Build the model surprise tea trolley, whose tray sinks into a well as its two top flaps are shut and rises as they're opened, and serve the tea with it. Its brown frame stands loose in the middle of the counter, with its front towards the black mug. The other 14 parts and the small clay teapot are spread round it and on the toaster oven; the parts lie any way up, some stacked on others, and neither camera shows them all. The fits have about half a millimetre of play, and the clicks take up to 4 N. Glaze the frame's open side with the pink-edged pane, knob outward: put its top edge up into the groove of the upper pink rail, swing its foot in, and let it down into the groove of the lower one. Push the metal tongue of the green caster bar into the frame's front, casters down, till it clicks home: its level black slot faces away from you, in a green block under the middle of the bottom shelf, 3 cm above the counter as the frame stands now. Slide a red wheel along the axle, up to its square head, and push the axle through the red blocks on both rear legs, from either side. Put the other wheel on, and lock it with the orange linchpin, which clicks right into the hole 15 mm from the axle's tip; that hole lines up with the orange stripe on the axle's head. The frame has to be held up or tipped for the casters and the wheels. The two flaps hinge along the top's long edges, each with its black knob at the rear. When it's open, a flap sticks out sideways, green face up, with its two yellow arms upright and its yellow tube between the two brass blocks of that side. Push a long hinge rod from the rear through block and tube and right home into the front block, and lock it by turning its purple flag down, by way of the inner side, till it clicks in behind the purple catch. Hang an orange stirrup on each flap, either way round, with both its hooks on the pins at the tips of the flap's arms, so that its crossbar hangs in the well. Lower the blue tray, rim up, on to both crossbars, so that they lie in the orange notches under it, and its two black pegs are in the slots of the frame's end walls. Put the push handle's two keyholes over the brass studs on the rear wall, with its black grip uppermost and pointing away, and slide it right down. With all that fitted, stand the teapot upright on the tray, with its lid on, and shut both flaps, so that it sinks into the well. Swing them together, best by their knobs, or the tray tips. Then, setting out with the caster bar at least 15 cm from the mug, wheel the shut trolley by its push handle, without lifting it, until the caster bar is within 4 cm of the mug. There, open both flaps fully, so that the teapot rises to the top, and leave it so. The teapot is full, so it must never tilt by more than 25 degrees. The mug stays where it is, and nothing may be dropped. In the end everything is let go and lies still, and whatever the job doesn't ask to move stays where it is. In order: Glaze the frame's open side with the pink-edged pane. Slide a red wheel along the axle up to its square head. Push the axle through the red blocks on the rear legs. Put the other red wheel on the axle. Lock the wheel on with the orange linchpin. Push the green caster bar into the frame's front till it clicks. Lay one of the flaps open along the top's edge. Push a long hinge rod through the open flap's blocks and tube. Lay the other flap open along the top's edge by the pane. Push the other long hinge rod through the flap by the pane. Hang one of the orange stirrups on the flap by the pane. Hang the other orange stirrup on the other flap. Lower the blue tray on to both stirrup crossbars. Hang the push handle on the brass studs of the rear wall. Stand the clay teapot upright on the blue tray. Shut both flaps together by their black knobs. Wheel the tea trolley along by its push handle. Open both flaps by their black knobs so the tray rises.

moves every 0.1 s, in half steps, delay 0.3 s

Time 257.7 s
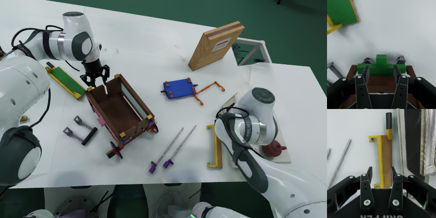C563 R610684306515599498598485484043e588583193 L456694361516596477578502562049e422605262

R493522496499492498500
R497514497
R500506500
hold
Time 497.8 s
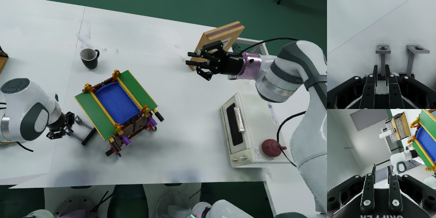C563 R539601340400507506504592461026e595581218 L430704302515599491547501588017e410579205

L501496502
L500496502
L500496502
hold
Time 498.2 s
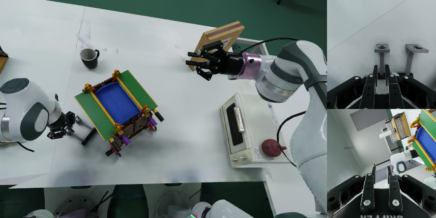C563 R539601340400507506504592461026e595581218 L430703302515598492547500588017e410579205

hold
hold
hold
L503522495500500500515
L506542493500500500515
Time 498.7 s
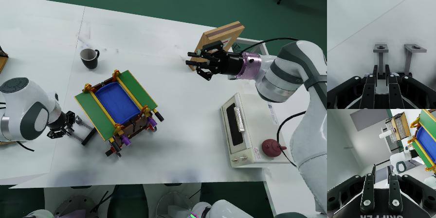C563 R539601340400507506504592461026e595581218 L430703303515598492548500588017e410579205

L508556492500500500514
L508564494
L507552496
L507546497
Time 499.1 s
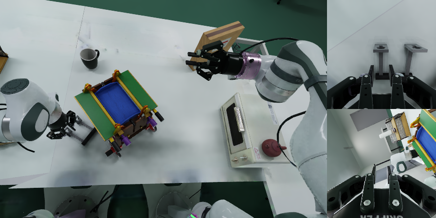C563 R539601340400507506504592461026e595581218 L431705302516598492548499588032e410579205

L507538497
L507536497
L507534497
L507534497
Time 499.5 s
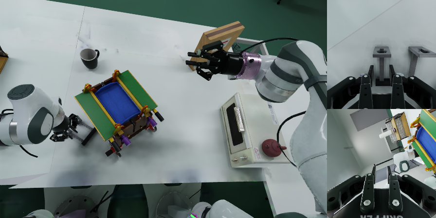C563 R539601340400507506504592461026e595581218 L431711302516598492548499588032e410579209

L507534496
L507534496
L507528496
L505522497
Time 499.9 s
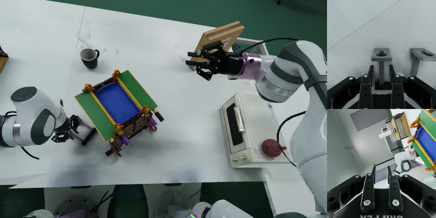C563 R539601340400507506504592461026e595581218 L432714301516598492548499588032e410579211

L505516497
L505514497
L505514497
L505514497
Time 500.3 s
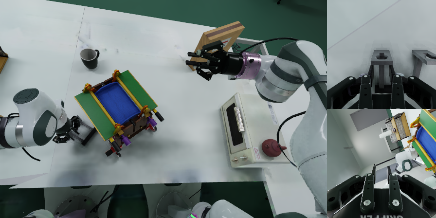C563 R539601340400507506504592461026e595581218 L432716301516598492547500588032e411579213

L505512497
L504508499
L502504500
hold
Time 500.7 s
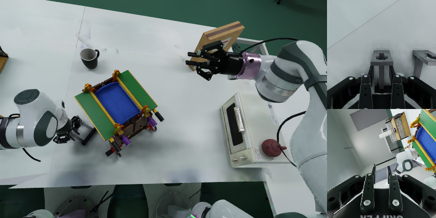C563 R539601340400507506504592461026e595581218 L432717301516598492548499588032e411579214

hold
hold
hold
hold
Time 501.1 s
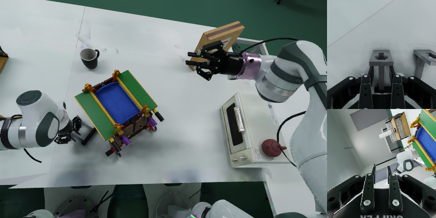C563 R539601340400507506504592461026e595581218 L433718301515598492548499588032e411579215

hold
hold
L500498500500500500468
L500498500500500500468
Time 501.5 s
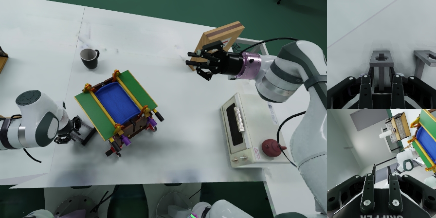C563 R539601340400507506504592461026e595581218 L432718301516598492548499588032e411579215

L500498500500500500470
L500498500500500500486
L500498500500500500490
L500498500500500500490
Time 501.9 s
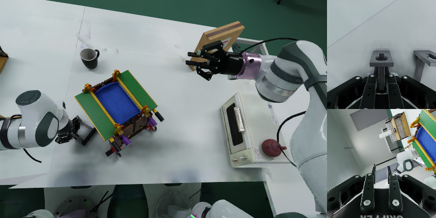C563 R539601340400507506504592461026e595581218 L432718301516598492548499588010e411579215

L500498500500500500490
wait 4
L500458500
L500418500
L499382498
L497360493
L492394490
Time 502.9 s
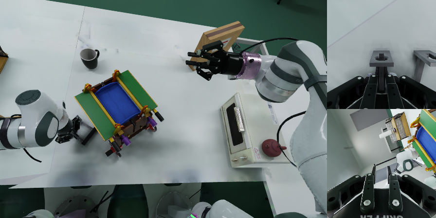C563 R539601340400507506504592461026e595581218 L433717302516598492548499588010e411579213

L487436487499498506490
L482476488496496507490
L480498489496496507490
L480506491494498507490
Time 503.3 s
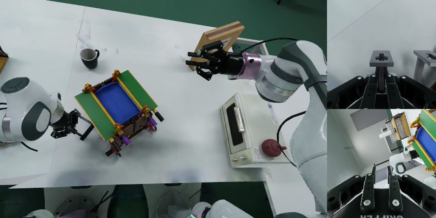C563 R539601340400507506504592461026e595581218 L435698302519598494549496587010e410579202

L480506491494498507490
L483506492496498507490
L491504496
hold
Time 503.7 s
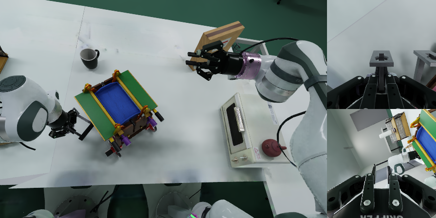C563 R539601340400507506504592461026e595581218 L434697302518598494548497588010e410579199

hold
hold
hold
hold
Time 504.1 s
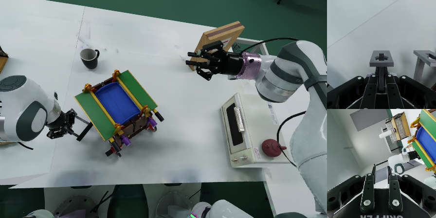C563 R539601340400507506504592461026e595581218 L432698301515599492547499588010e410579199

hold
hold
R499490498489502502515 L489472502500506492490
R497480497481502504515 L479444501501512486490
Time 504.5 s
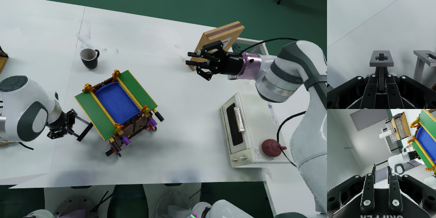C563 R539601340400507506504592461026e595581218 L432698301515599492547500588010e410579199

R495472497472504506514 L469418501503516480490
R495472497476504505500 L477426503505514481490
R489470493474504506500 L481416502505516479490
R486470490472504506500 L486412499504518474490
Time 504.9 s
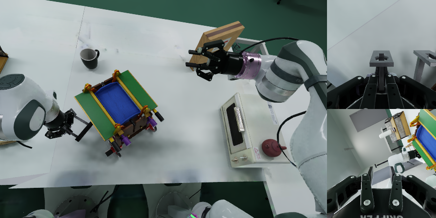C563 R539600340400507506504590456041e595581217 L429694301517598491550500587010e410579198

R480468487468504507500 L485402501505520470490
R486474490476504507500 L491422504506516475490
R482478488474504506500 L490420506506516473490
R480482487471504508500 L492414506506518473490
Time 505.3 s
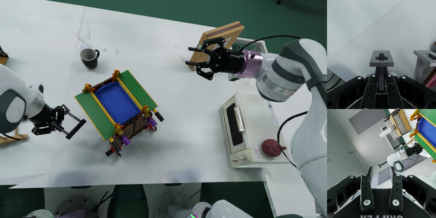C563 R538598339400506506502584446041e594581217 L425685300522597490554496584010e408579194

R477484486465506508500 L490402508507520469490
R482488488474506506500 L494420509508516473490
R480496487472506506500 L495416511508516473490
R479500485470506505500 L497412512509518471490
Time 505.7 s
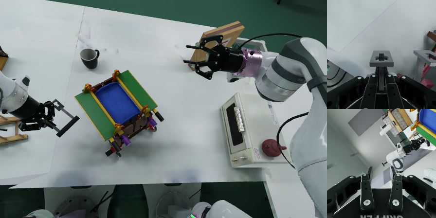C563 R534594338400504506500576435041e593581215 L421672300531595489560489579010e407580191

R475502484468506507500 L494400515509520469490
R481502485474506506500 L496420516508516473490
R481508485474506506500 L497418520508516473490
R481512485470506507500 L503414523509518469490
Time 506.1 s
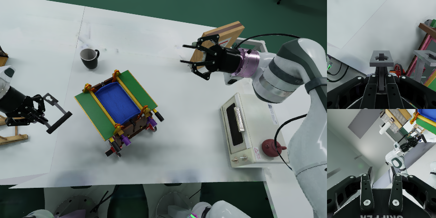C563 R531594336400503506498567426041e592581213 L419661300539592489564482575010e406580190

R479516485465506508500 L502402527510520467490
R484512488474506506500 L502424527508516473490
R486514489474504506500 L505422532510516474490
R486518489470504507500 L512416536511516472490
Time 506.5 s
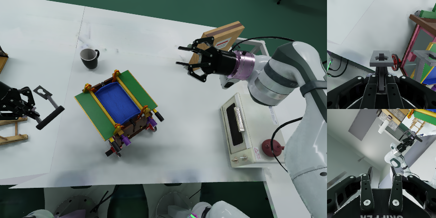C563 R528595335400501506496557418041e590581212 L417650301547588489566474570010e404580191

R486522489465506508500 L515404541512518468490
R488516489474506506500 L510424535510516474490
R490518489474506506500 L517424541510516474490
R492520490470504507500 L528422548511518472490
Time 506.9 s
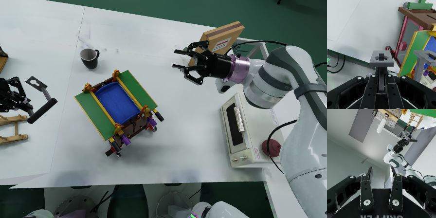C563 R526597334400500506494547412041e590581211 L417640303553584489567467567010e404579193

R492526490465504508500 L537410554512518468490
R494520492474504506500 L528430546510516474490
R495522495474504506500 L535436551512516474490
R495522495470504507500 L547436554515516473490
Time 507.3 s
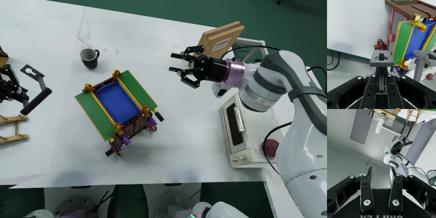C563 R524601333400499507493534406041e589581210 L419628306562578489566456561010e403579198

R495526495465504508500 L559430561516518469490
R495520495473504508500 L546444550512514474490
R497520497473504508500 L553452554512514474490
R499522498469502509500 L561458556515514473490
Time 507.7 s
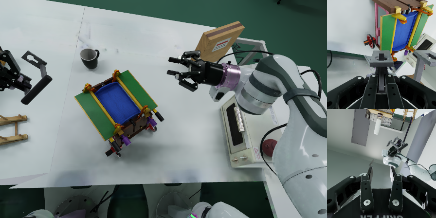C563 R524604332400498508492523403041e589581210 L424621311567573489565449556010e402579203

R499528498465502508500 L576454561518516469490
R498520500473502508500 L558466551514514477490
R500512502482502506500 L563472554516512475490
R500502502488502505500 L571474558517512473490
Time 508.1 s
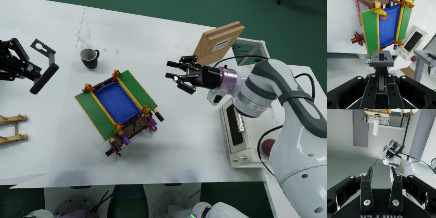C563 R523608332400496508491511401041e589581210 L432615316574566488562440551010e402579208

R500498502493502504500 L584474563520512470490
R500498502493502504500 L565480555518508477490
R500498502495502505500 L571488558518506477490
R500500502495502503500 L576488559521506474490
